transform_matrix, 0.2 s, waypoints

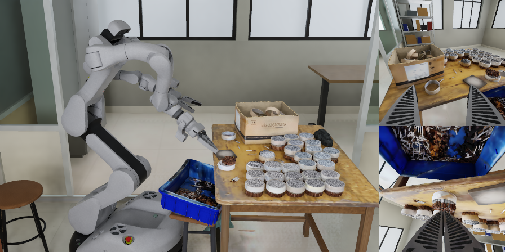R 543 -46 78, 80 -13 -59, 6 99 -13, 0. L 336 269 183, 93 2 -38, 2 -100 -1, 119. Camera 1021 -1732 843, -32 88 -34, 94 34 0
right matrix: -0.599 0.061 0.798 0.543 -0.069 0.989 -0.128 -0.046 -0.798 -0.132 -0.589 0.078; gripper: 0.000
left matrix: 0.379 0.016 0.925 0.336 -0.007 -1.000 0.020 0.269 0.925 -0.014 -0.379 0.183; gripper: 0.119

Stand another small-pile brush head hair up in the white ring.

right matrix: -0.628 0.309 0.714 0.559 0.187 0.951 -0.247 -0.066 -0.755 -0.022 -0.655 0.098
